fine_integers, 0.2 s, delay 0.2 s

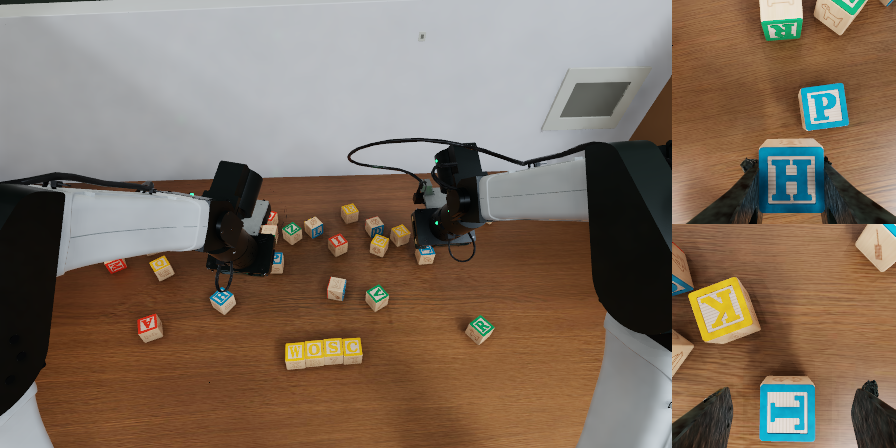R 471 -212 62, 53 3 -84, 5 -100 0, 51. L 420 124 62, 46 -8 -88, -16 -99 0, 30. Camera -6 4 569, 71 -5 -70, -6 -100 1
47108,-21237,6204,-30015,-708,-8705,5099,41999,12449,6198,30004,-2472,7500,2967

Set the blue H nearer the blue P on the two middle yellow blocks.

47114,-21237,6210,-30002,-678,-8729,5205,36561,9732,10939,27995,-8282,7371,1918
